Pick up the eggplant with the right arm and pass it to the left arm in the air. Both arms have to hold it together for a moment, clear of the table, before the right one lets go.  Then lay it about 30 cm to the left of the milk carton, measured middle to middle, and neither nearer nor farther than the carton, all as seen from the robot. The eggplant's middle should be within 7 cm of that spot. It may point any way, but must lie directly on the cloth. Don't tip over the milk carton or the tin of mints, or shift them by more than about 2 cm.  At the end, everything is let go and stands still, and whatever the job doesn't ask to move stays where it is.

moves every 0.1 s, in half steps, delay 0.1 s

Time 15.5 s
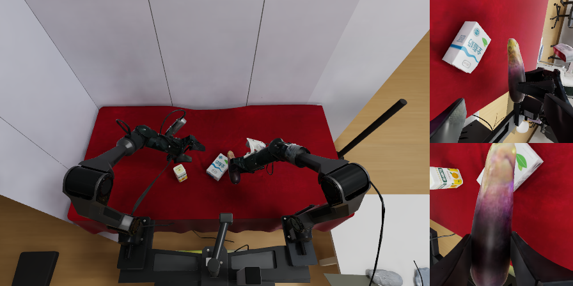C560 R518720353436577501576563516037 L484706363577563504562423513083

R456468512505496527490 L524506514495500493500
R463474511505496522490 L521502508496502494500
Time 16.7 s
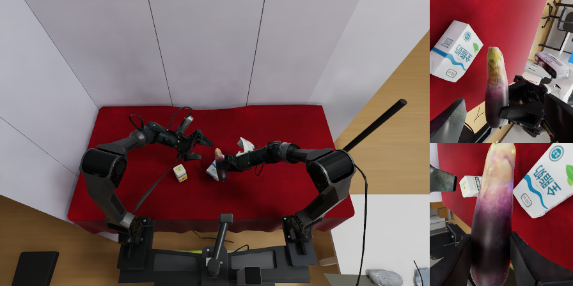C560 R507720355420561500560579515037 L492711369582557498555421526083

R487476498504496509490 L504494496
R487476500505496507490 L504494496
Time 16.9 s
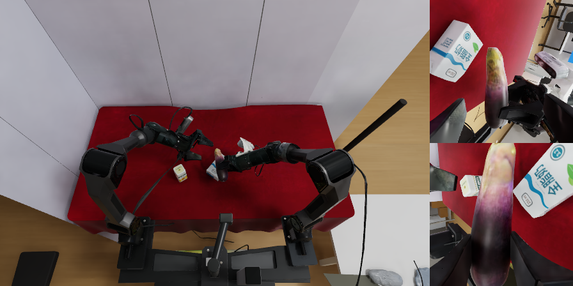C560 R507720355420560500559579515037 L492711369582557498555421526083

R488480501505496507490 L504494496
R490482502504498504490 L504496497
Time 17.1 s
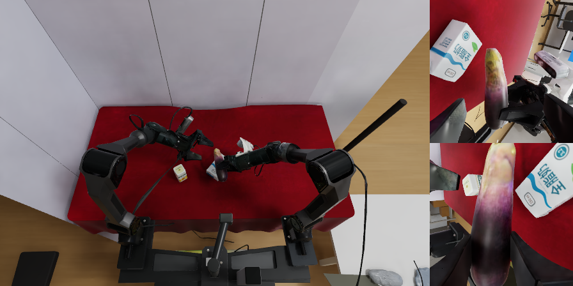C560 R506719355419559499558580516037 L492711369583556498555420525083

R494484504
R497488505
